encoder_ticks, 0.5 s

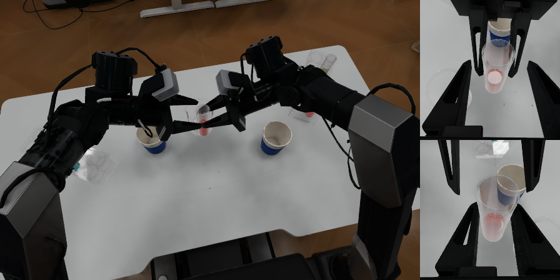R joints 23 119 -101 28 55 -44, 376 -32 209, 2 91 -42, 100 -2 1, 28. L joints -27 123 -112 32 -53 38, 373 -9 234, 2 -90 -43, -100 -2 1, 52. Camera 91 16 702, 42 -9 -90, -20 -98 0
2312,3408,894,2365,2673,1549,28,1736,3442,771,2411,1450,2477,52

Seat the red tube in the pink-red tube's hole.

2312,3408,894,2365,2673,1549,0,1718,3455,761,2388,1462,2460,49
